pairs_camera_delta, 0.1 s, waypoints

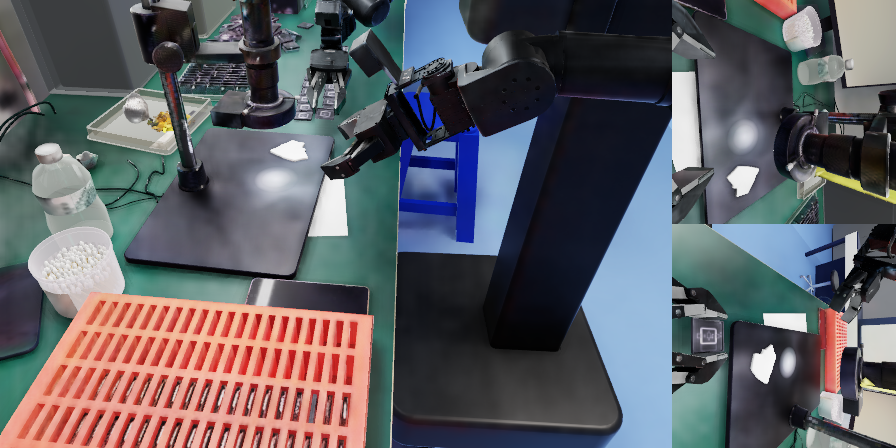R -22 -243 1032, -9 94 -33, -99 -6 9, 38. L -14 -107 779, -80 31 51, 22 -64 73, 107. Camera 545, -1 -75 -66

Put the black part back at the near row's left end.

R: position x=+8 y=-6 z=+21 rotation rx=+0.4 ry=-1.1 rz=-0.9 grip=-11
